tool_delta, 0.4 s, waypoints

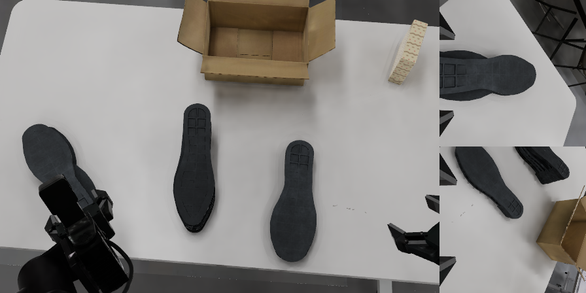R 329 923 228, -41 71 58, 82 0 58, 79. L -265 982 257, -40 71 58, 83 1 56, 79. Camera 1094, 0 93 36, 100 0 0

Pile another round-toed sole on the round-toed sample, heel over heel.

R500500500500500500501 L485502546501502498501
